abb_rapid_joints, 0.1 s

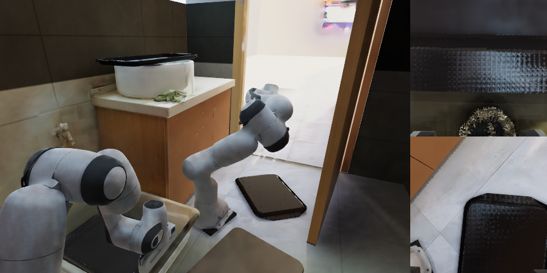R joints 89 52 109 -123 -40 93 20, -132 -844 350, 14 12 -98, -73 -66 -18, 78. L joints -7 25 -1 -140 1 164 -39, 50 -74 35, -1 1 -100, 0 -100 -1, 59. Camera -418 477 864, 40 -83 -38, -90 -44 0
T_ROB_R: MoveAbsJ [88.6,52.3,108.7,-123.3,-39.5,92.7,19.9], vmax, fine, tool0;
T_ROB_R: g_MoveTo 78.0;
T_ROB_L: MoveAbsJ [-6.6,24.6,-1.2,-139.6,0.9,163.9,-39.1], vmax, fine, tool0;
T_ROB_L: g_MoveTo 58.6;

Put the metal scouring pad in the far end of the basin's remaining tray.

T_ROB_R: g_MoveTo 77.9;
T_ROB_L: MoveAbsJ [-6.9,27.1,-0.9,-137.9,0.9,164.7,-39.6], vmax, fine, tool0;
T_ROB_L: g_MoveTo 58.8;
